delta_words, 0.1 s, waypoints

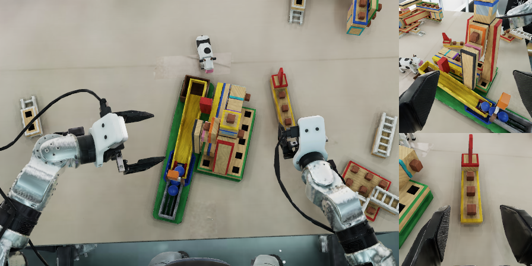R 199 873 297, -14 49 86, 99 1 16, 54. L -80 735 226, 91 31 27, 28 0 -96, 78. Camera 928, 0 95 31, 100 0 0

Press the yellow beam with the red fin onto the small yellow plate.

R left 5 down 15 away 10 tipaway 0 open 1 L right 0 cw 1 open 1
